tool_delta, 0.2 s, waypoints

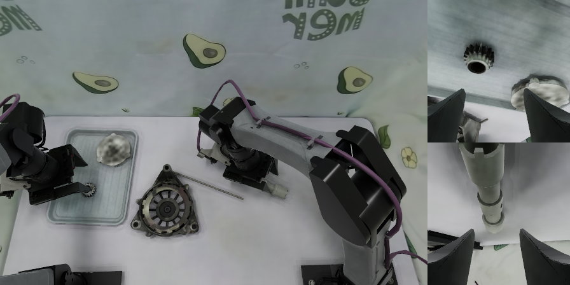R 135 685 183, 32 94 -15, 43 0 90, 48. L -321 670 187, 1 100 -1, -31 1 95, 63. Camera 728, 0 92 38, 100 0 0

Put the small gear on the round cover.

R500500499500501500499 L505488504501500500494
